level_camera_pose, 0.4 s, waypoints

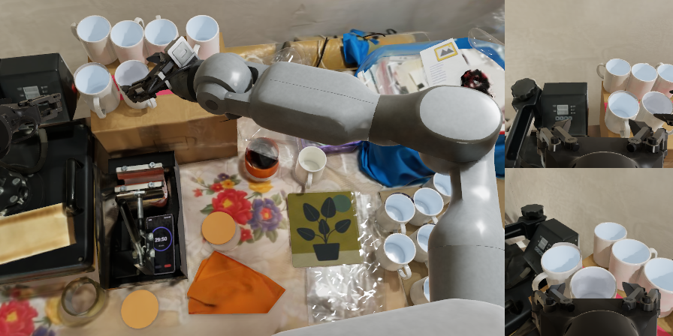R -253 719 561, -69 54 48, 55 -4 83, 89. L -397 624 432, -9 64 76, 99 0 12, 89. Camera 1087, 0 91 42, 100 0 0
R437680390431554548555496583089 L401656358491564576599500512089

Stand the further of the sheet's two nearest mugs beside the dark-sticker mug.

R439674389431554548555497583089
